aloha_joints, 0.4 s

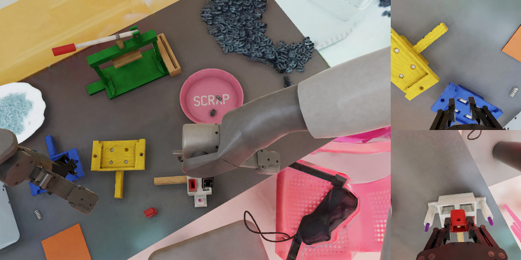R joints 116 26 -129 -113 -69 -55 6, 317 -89 93, 1 1 -100, -95 32 0, 25. L joints -115 45 134 -101 -10 -3 -60, 418 227 84, 5 -2 -100, -63 77 -5, 23. Camera 168 -52 855, 32 -5 -95, -32 -95 -6
[-2.003, 0.793, 2.340, -1.763, -0.175, -0.058, -1.040, 0.31, 2.022, 0.451, -2.243, -1.972, -1.204, -0.955, 0.099, 0.35]

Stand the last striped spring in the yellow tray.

[-2.037, 1.060, 2.367, -1.970, 0.159, -0.120, -1.066, 0.33, 2.040, 0.384, -2.253, -2.000, -1.177, -0.928, 0.114, 0.00]
